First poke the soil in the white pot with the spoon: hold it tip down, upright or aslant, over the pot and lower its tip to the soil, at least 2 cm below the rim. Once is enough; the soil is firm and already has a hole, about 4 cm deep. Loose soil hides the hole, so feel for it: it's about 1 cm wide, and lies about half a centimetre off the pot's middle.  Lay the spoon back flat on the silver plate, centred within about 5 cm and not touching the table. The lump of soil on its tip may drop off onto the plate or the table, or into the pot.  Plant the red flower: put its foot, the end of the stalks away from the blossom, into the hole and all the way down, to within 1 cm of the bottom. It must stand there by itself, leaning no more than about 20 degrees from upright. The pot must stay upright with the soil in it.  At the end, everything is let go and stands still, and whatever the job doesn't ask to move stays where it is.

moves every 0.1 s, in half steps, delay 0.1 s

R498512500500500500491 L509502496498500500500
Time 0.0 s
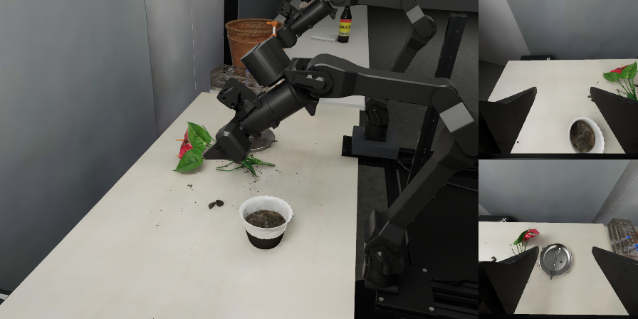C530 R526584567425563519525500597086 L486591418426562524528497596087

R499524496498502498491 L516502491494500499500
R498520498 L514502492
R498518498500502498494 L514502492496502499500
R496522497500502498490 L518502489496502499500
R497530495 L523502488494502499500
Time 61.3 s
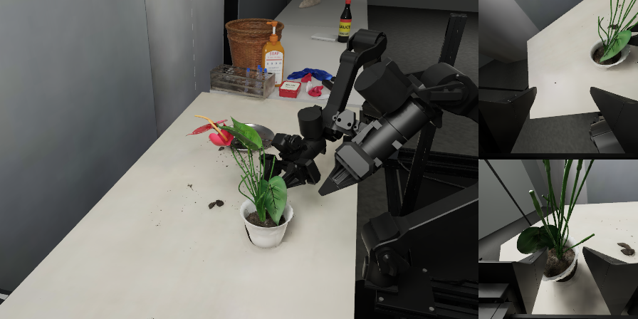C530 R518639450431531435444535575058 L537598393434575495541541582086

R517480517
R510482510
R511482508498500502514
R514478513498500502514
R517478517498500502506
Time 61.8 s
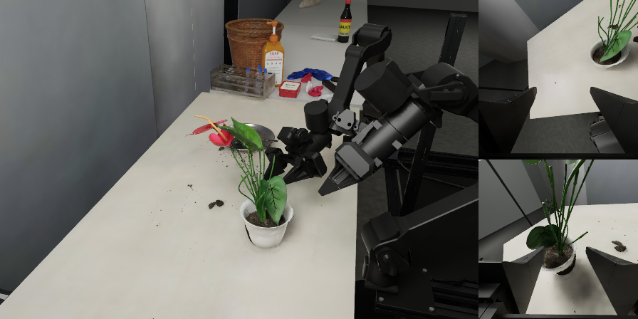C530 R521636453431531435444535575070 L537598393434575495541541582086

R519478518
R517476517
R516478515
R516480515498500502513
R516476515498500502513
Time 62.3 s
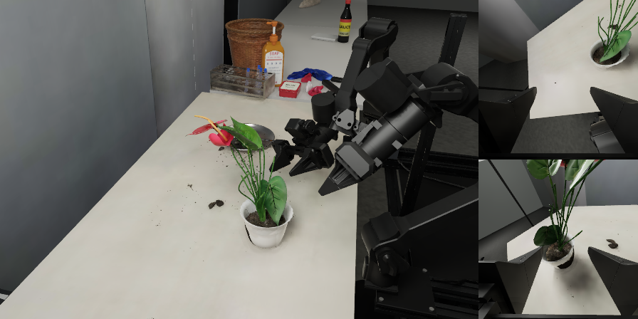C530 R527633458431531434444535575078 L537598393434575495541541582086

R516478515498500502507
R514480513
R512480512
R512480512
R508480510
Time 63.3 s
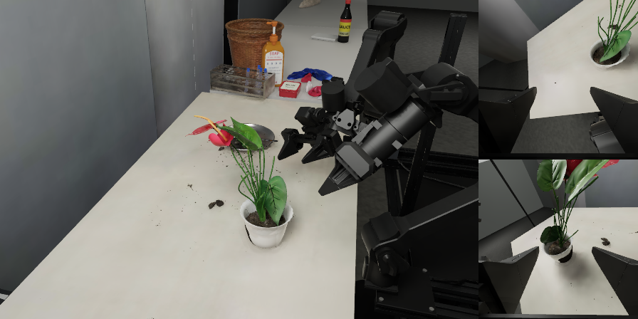C530 R533628464431531434444535575086 L537598393434575495541541582086

R503486505
R505486505
R503486505
R504486503
R503486505
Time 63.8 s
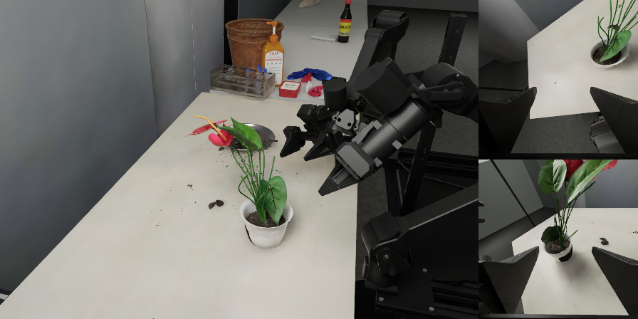C530 R534627465431531434444535575086 L537598393434575495541541582086

R505486505
R505488505
R503488507
R503486507
R505486505
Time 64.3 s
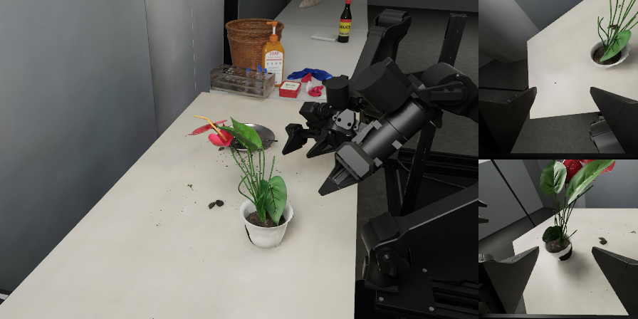C530 R535625467431531434444535575086 L537598393434575495541541582086

R502488502
R500492502
R500492498
R500492498
R498490498
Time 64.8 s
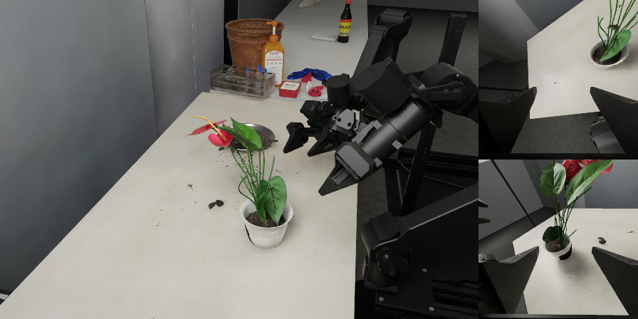C530 R536625467431531434444534575086 L537598393434575495541541582086

R496490499
R498490500
R500494498
hold
hold
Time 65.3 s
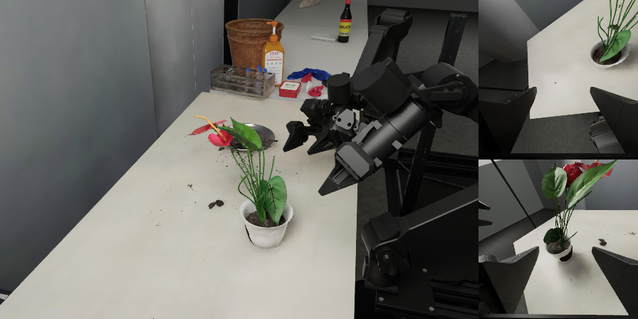C530 R536624467431530434443535575086 L537598393434575495541541582086

hold
hold
hold
hold
hold
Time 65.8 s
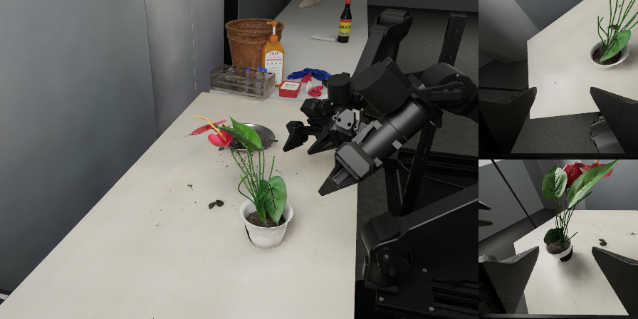C530 R536624467431529434443535575086 L537598393434575495541541582086

hold
hold
hold
hold
hold
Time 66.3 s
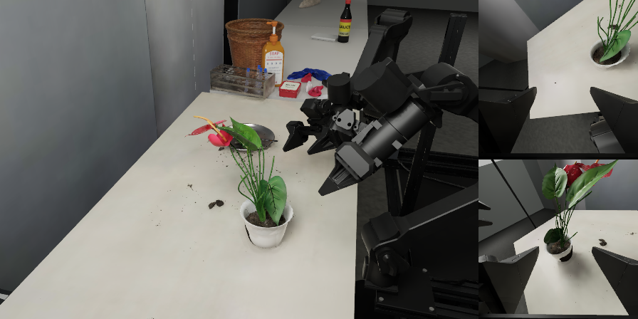C530 R536624467431530434443535575086 L537598393434575495541541582086

hold
hold
hold
hold
hold
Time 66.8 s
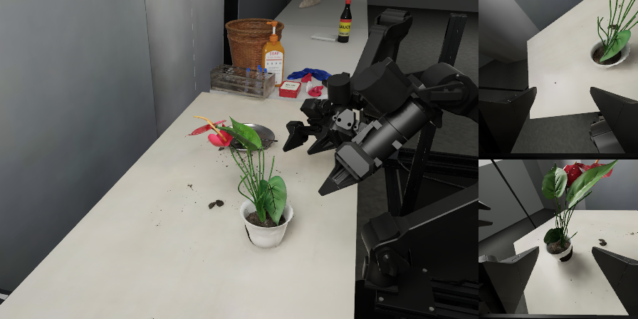C530 R536624467431530434443535575086 L537598393434575495541541582086

done
